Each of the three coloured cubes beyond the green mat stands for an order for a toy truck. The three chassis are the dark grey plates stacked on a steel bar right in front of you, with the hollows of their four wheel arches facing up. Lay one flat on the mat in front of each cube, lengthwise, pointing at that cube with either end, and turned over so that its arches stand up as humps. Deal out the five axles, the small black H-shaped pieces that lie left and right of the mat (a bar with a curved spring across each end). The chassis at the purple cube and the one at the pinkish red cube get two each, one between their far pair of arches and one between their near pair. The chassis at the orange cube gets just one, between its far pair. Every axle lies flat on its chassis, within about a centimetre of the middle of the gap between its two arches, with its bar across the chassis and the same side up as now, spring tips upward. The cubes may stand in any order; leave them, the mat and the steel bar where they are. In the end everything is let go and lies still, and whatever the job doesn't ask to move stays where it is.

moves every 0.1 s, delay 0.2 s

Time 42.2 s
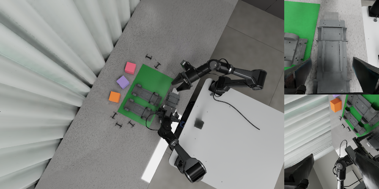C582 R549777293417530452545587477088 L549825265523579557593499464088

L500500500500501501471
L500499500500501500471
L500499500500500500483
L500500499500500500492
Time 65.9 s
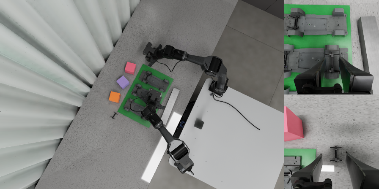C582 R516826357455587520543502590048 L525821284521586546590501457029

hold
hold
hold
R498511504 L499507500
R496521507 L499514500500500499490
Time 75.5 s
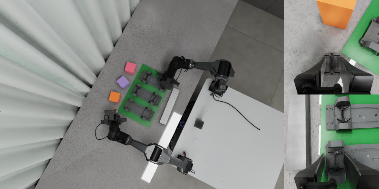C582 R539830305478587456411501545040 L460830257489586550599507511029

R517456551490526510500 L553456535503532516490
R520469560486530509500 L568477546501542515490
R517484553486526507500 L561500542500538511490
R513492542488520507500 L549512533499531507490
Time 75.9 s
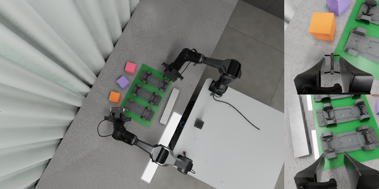C582 R543817322458581459427496568040 L473817265491583555596521484029

R506494521492511505500 L528507519500517504490
R501493507495504504500 L512498511502508503490
R498492499497501504500 L505494506503502502490
R497492497498500503500 L503494505
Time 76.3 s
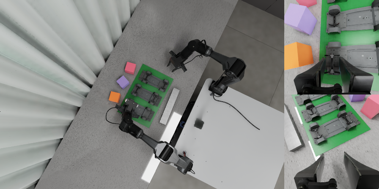C582 R547817333449577461440501580040 L484821271502584554587525458029

R498493498498500503500 L503493505
R497493498498500503500 L503491505
R498493498498500502500 L503492505
R499495498 L503495504
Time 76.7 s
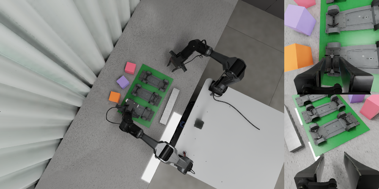C582 R547816333448575460440500580040 L484821272501583555587526458029

R500497499 L502498502
R500498499
R500498500
hold
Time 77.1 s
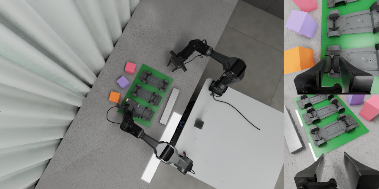C582 R547815333447574459440501580040 L485820273501583556587527458029

hold
hold
hold
L500509502499499497490
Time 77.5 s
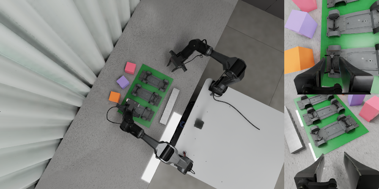C582 R547815333447574459440501580040 L485820273501583556587527459029

L500518504498499494490
L500523504497499493490
L500526503496500493490
L502518501497500495490
L502510500498500497490
L502505500
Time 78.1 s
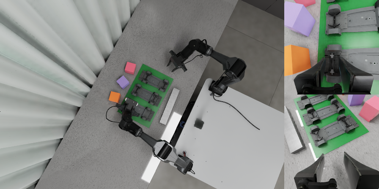C582 R547815333447574459440501580040 L484826274504584554589522459029

L502504500
L502504499
L502504499
L502504499499501499514
L501504499499501499512
L501503499499501499508
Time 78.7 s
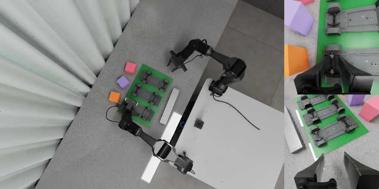C582 R547815333447574459440501580040 L484827274505584554589521460032

hold
hold
hold
L500485498502499502500
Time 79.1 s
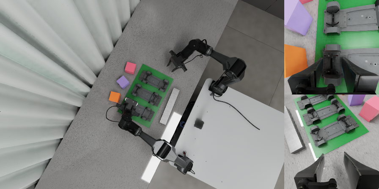C582 R547815333447574459440501580040 L485827274506584554589520459040

L500470497503498504500
L507457479505492501500
L513450461507487497500
L519460442508482492500
L520473432508479488500
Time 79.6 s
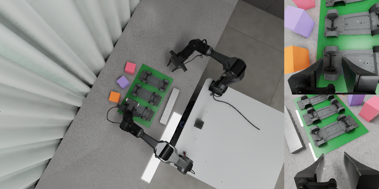C582 R547815333447574459440501580040 L488817269503582557591521464040

L522488430508478486500
L522497431508478485500
L518506444507482488500
L515511457506486490500
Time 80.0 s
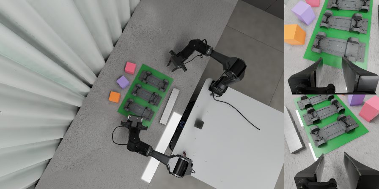C582 R547815333447574459440501580040 L497809245500577563599509488040

L509511477504493493500
L504508491503497496500
L500506498502499497500
L500505500502499498500
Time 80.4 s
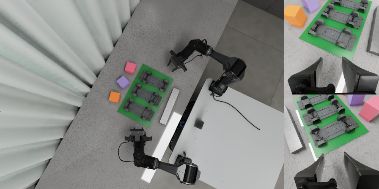C582 R547815333447574459440501580040 L500811234497575566600503501040

L500506501501499497500
L500506501501499497500
L499506500
L499506500
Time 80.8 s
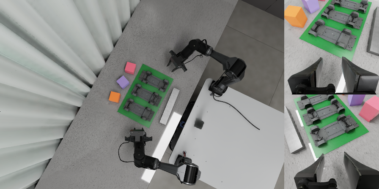C582 R547815333447574459440501580040 L500810235497574567600503501040

L499505500
L500504500
L500502500
hold
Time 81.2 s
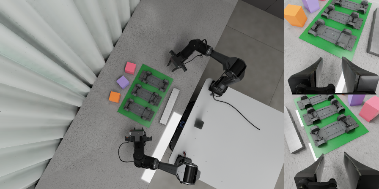C582 R547815333447574459440501580040 L500811235498574567600502501040

hold
hold
hold
hold
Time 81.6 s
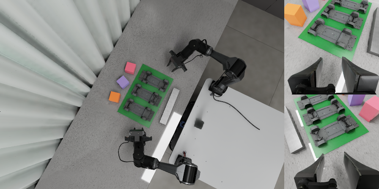C582 R547815333447574459440501580040 L500812235498574567600501501040

hold
hold
hold
hold
